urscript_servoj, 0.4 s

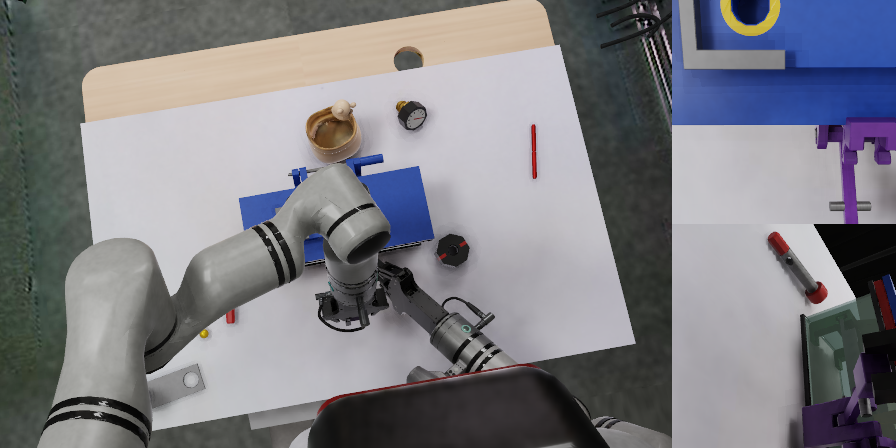R joints -10 118 -158 -47 -140 40 85, 244 -44 49, 74 51 -44, 50 1 86, 11. L joints -67 -122 141 59 -70 -79 -71, 182 4 94, -25 0 -97, 1 -100 0, 15. Camera 155 35 984, 18 -3 -98, -17 -98 0
servoj([-0.1695, 2.0676, -2.7605, -0.8266, -2.4455, 0.6911, 1.4811]) # right
rq_move(211) # right
servoj([-1.1702, -2.1238, 2.4611, 1.0243, -1.2179, -1.3798, -1.2337]) # left
rq_move(194) # left

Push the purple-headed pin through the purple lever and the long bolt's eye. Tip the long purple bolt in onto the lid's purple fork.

servoj([-0.1772, 2.0636, -2.7627, -0.8377, -2.4446, 0.6886, 1.4762]) # right
rq_move(151) # right
rq_move(255) # left
